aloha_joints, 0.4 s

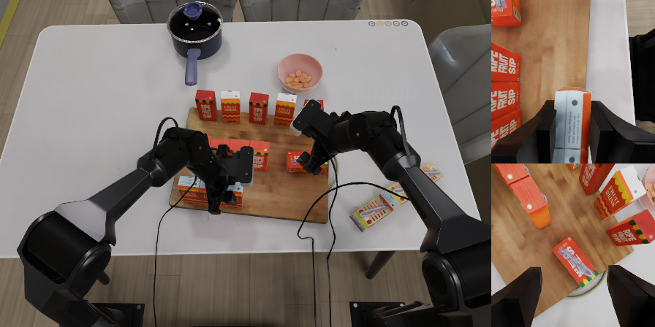R joints 16 94 -71 12 48 -45, 367 -153 157, 34 26 -91, 79 -60 12, 68. L joints -32 104 -75 -22 58 74, 281 32 105, -4 -33 -94, -99 11 0, 29. Camera -9 -1 863, 43 0 -90, -1 -100 0
[-0.556, 1.818, -1.306, -0.377, 1.011, 1.292, 0.36, 0.271, 1.635, -1.236, 0.213, 0.841, -0.779, 0.84]

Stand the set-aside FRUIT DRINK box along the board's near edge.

[-0.556, 1.807, -1.292, -0.376, 1.008, 1.300, 0.68, 0.240, 1.888, -1.411, 0.331, 0.992, -1.483, 0.84]
